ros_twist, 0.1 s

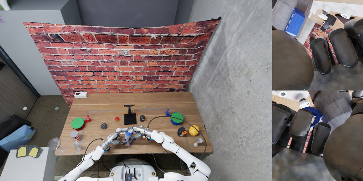R 416 20 168, -25 60 -76, -93 -36 1, 51, tips -71 -134 230, -68 -201 231, -30 -140 134, -6 -137 140, 10 -146 127. L 415 61 107, -5 -87 -50, 100 -4 -2, 90, tips -73 120 218, -75 228 216, -28 153 120, -7 157 116, 12 162 110. Camera -71 -41 1339, 65 0 -76, -2 -100 -1

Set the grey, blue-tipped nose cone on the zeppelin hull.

right_twist: {linear: {x: 0.000, y: 0.000, z: 0.000}, angular: {x: -0.02, y: -0.02, z: 0.00}}
right_gripper: {position: 0.004}
right_thumb: {thumb_x: 0.000, thumb_y: 0.000, thumb_z: 0.000}
right_index: {index_x: 0.000, index_y: 0.000, index_z: 0.000}
right_middle: {middle_x: 0.000, middle_y: 0.000, middle_z: 0.000}
right_ring: {ring_x: 0.000, ring_y: 0.000, ring_z: 0.000}
right_little: {little_x: 0.000, little_y: 0.000, little_z: 0.000}
left_twist: {linear: {x: 0.000, y: 0.000, z: 0.000}, angular: {x: 0.00, y: 0.00, z: 0.00}}
left_gripper: {position: 0.093}
left_thumb: {thumb_x: 0.000, thumb_y: 0.000, thumb_z: 0.000}
left_index: {index_x: 0.000, index_y: 0.000, index_z: 0.000}
left_middle: {middle_x: 0.000, middle_y: 0.000, middle_z: 0.000}
left_ring: {ring_x: 0.000, ring_y: 0.000, ring_z: 0.000}
left_little: {little_x: 0.000, little_y: 0.000, little_z: 0.000}
